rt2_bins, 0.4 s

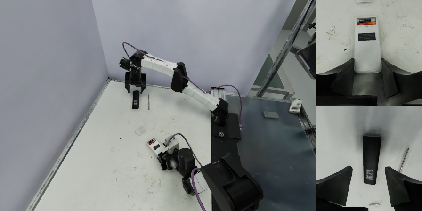R 528 -419 60, 17 -23 -96, -96 -26 -11, 66. L 281 -43 18, 69 -63 -36, -67 -74 1, 54. Camera 234 381 826, 12 -67 -73, -98 -19 1

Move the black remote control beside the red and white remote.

0 128 128 127 128 130 127 68 128 128 128 128 128 128 199
